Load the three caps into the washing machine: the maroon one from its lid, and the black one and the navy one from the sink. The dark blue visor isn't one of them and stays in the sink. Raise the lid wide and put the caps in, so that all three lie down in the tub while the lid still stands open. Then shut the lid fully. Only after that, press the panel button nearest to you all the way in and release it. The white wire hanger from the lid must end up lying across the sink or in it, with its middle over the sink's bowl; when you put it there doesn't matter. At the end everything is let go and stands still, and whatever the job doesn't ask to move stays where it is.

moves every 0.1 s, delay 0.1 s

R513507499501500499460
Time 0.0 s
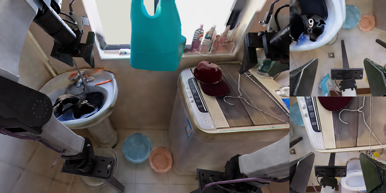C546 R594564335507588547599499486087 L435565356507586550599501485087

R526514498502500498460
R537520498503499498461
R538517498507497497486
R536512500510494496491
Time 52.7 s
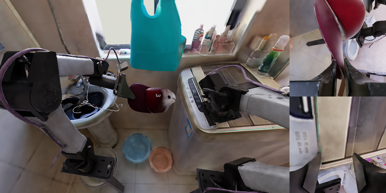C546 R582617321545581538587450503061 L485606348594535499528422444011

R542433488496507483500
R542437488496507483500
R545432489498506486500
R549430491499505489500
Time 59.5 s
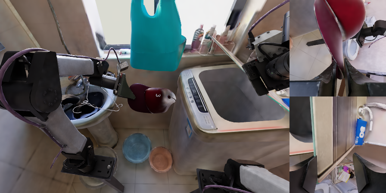C546 R600565321546564562583444497061 L485606348594535499528422444011

R519476497507494500500
R519479497507493502500
R524474497509495503500
R528472499511496504500
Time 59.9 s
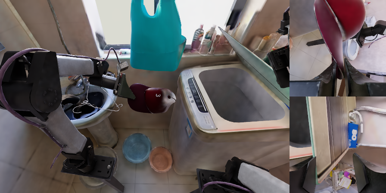C546 R610556319545558568584447489061 L485606348594535499528422444011

R526476503511494505500
R525476504512494506500
R526477506512494507500
R527478507513494508500
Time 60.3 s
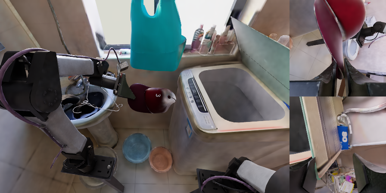C546 R621547316546551572586453478061 L485606348594535499528422444011

R526481507513494509500
R527485507514495510500
R528488507515496511500
R528489507515497510500
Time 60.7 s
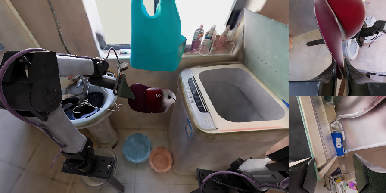C546 R634541316545546577588463471061 L485606348594535499528422444011

R531489506516499510500
R533490506516500509500
R532491506515500508500
R530492506514500507500
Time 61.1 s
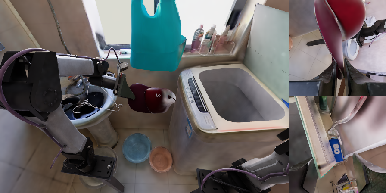C546 R645538315544539581589475463061 L485606348594535499528422444011

R516491492511503505500
R504489478508507503500
R495487466505510502500
R491489473504508501500
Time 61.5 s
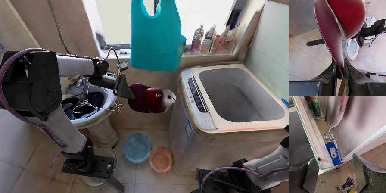C546 R652536310549534580587482454061 L485606348594535499528422444011

R474496481503502500500
R460505488503497501500
R451514491503493503500
R445521502503488504500
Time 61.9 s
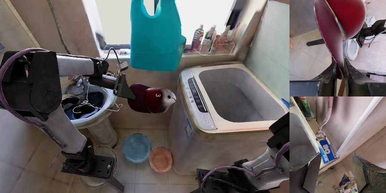C546 R649532301559530575581477445061 L485606348594535499528422444011

R443526513503482504500
R442531519503479505500
R455526517503481505500
R455524521504480504500
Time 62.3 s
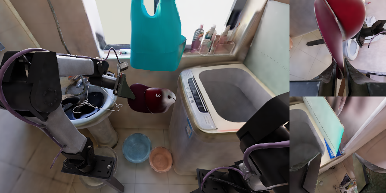C546 R636535300556528578583475450061 L485606348594535499528422444011

R452526525504477504500
R446530529504475504500
R443529530504472503500
R444528531505471502500
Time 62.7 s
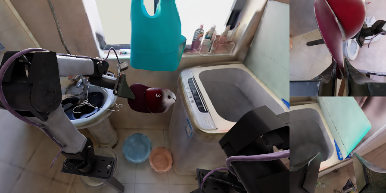C546 R627540305545525585588474461061 L485606348594535499528422444011

R450527528504473503500
R451528528504473503500
R450528527504472502500
R455527523503475503500
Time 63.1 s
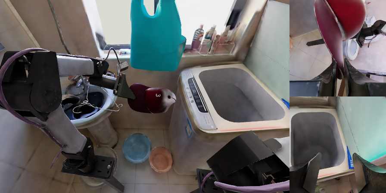C546 R616546313529521593593471478061 L485606348594535499528422444011

R453527522503474503500
R452527522503473502500
R456527518502475503500
R455528517502474503500
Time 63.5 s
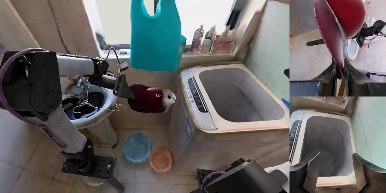C546 R606551320511518598594468495061 L485606348594535499528422444011

R452528517503473502500
R455528515502475503500
R453529513501475503500
R452529513502474502500
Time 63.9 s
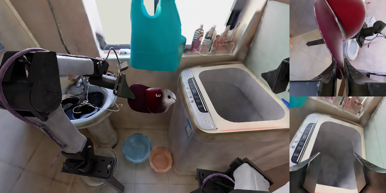C546 R597556326494515599592463511061 L485606348594535499528422444011

R456529510500476503500
R454531509500475503500
R453530508501474502500
R455531506500476502500
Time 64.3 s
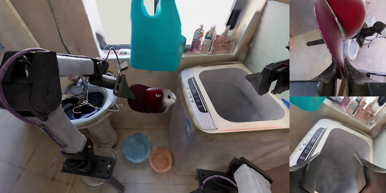C546 R589560331477512597588460526061 L485606348594535499528422444011

R454532504500475502500
R452530504501475500500
R454531502500476501500
R453533501499475501500
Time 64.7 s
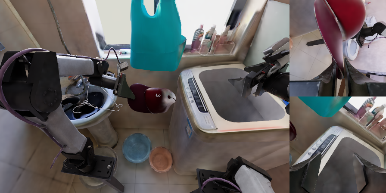C546 R578566335460510591580456540061 L485606348594535499528422444011

R454535501499475500500
R456536500498476501500
R454539498498476501500
R453538496499476500500
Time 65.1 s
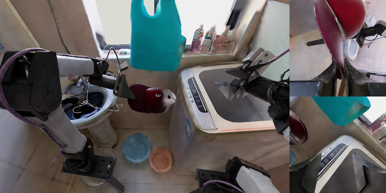C546 R568571339445508583571452552061 L485606348594535499528422444011

R454535494499476500500
R454536493499476499500
R453537491499476499500
R453537488499476499500
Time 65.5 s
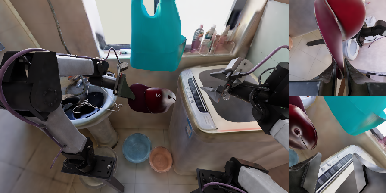C546 R557578341431507572559448561061 L485606348594535499528422444011

R452538486499476499500
R453537484500477498500
R454537482499477498500
R466529482499482499500
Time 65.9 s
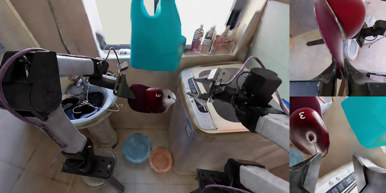C546 R544586343420508559546445570061 L485606348594535499528422444011

R472527483498484499500
R474527481498485499500
R472529479496485499500
R475530478495486499500
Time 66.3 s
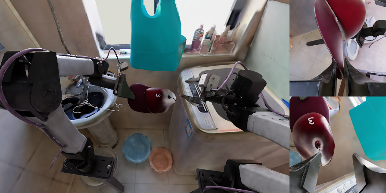C546 R537588343414507551538440571061 L485606348594535499528422444011

R479528479494487499500
R482528481494488499500
R483528480493489499500
R483528479493489499500
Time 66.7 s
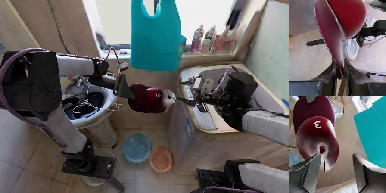C546 R533590343412506546533438571061 L485606348594535499528422444011

R483527478493489499500
R485528479492489499500
R488527480491490499500
R490526480491491500500
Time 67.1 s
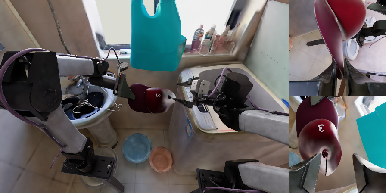C546 R530591342410506543530436571061 L485606348594535499528422444011

R491524479491492500500
R491524478491492500500
R491524478490492500500
R492524479490492500500
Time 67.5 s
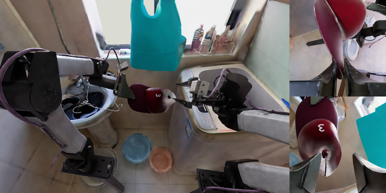C546 R530592342410506543529436571061 L485606348594535499528422444011

R493520481491492500500
R495514486492494500500
R496510490494496500500
R498508494495498500500
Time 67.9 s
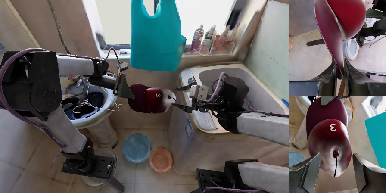C546 R528596338408508538526439575061 L485606348594535499528422444011

R499505497497499500500
R500502499
hold
hold
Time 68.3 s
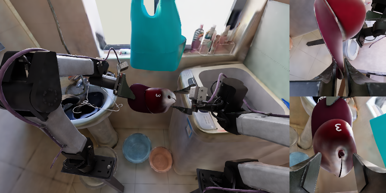C546 R528597337407509536524442578061 L485606348594535499528422444011

hold
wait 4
R496499508501498497500
R492498515503495495500
R485502521504495496500
